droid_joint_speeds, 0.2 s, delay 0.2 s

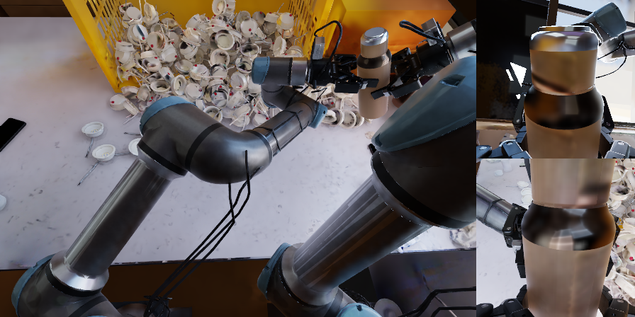R joints 45 -69 76 -69 -57 54, 570 -409 285, 11 65 -75, 96 -25 -8, 77. L joints 49 -23 46 -219 -150 160, 577 -397 322, -21 -97 13, -97 23 10, 77. Camera 77 -6 759, 50 -4 -87, -4 -100 3

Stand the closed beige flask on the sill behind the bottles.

[0.00, 0.00, 0.00, 0.00, 0.00, 0.00, 0.57, 0.00, 0.00, 0.00, 0.00, 0.00, 0.00, 0.00]
